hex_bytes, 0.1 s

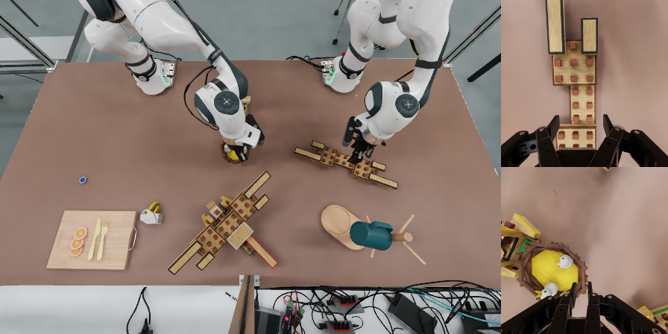R -60 801 348, 3 100 0, 44 -1 -90, 22. L 440 847 366, -1 100 0, 38 0 93, 73. Camera 939, -2 94 34, 100 2 0

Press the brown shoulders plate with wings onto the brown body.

7FA802801800800800C298008008008008008002E0
